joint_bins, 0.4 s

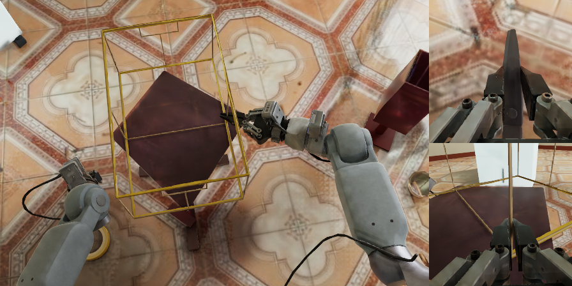R joints -30 71 -3 56 23 8 -62, 573 44 320, 21 96 -19, 98 -21 0, 5. L joints 65 -65 -19 -77 -62 19 -46, 451 441 59, 45 40 -80, 66 -75 0, 16. Camera 127 4 1186, 39 6 -92, 14 -99 0

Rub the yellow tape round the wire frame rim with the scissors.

128 128 128 127 128 129 128 0 147 148 123 91 122 147 133 0
